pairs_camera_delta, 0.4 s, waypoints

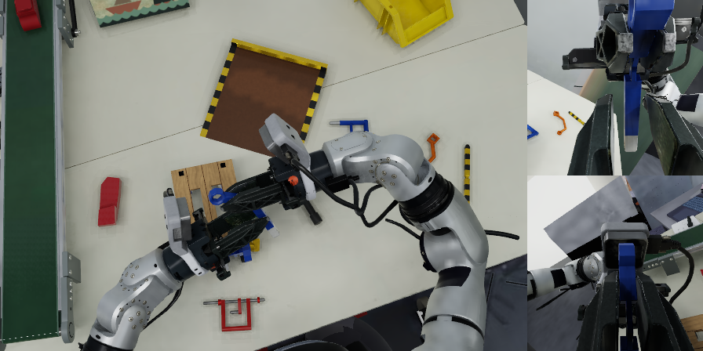R -43 32 717, -95 32 -4, -24 -61 75, 10. L -7 51 746, 85 -51 -10, 26 59 -77, 23. Camera 947, 0 -34 -94

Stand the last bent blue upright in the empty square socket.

R: position x=+0 y=+0 z=+0 grip=-10 | L: position x=+8 y=-4 z=-1 rotation rx=-0.1 ry=+0.2 rz=+0.3 grip=-5
